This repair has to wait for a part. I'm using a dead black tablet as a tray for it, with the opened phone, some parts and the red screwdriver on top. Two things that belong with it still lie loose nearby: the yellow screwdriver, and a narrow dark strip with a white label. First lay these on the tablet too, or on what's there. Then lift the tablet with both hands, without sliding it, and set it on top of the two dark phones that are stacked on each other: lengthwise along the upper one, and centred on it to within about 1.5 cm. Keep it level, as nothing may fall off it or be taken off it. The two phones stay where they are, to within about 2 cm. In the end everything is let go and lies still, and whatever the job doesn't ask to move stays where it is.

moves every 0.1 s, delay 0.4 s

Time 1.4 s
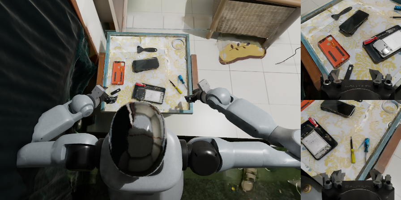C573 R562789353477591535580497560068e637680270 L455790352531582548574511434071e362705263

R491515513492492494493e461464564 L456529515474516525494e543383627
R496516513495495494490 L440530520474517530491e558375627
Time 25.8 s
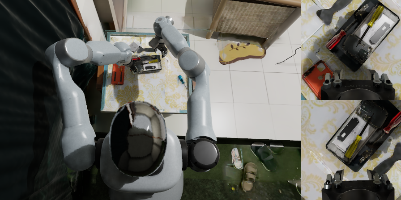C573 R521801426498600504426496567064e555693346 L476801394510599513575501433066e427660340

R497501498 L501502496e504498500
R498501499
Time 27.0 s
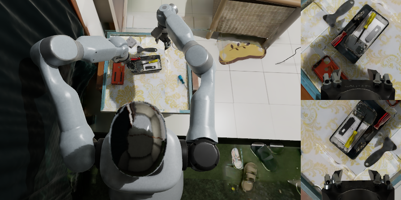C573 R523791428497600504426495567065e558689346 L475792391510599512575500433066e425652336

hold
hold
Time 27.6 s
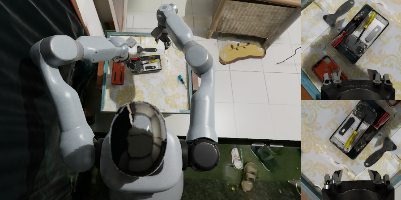C573 R523791428497600504426495567065e558689346 L475792391510599512575500433066e425652336

done
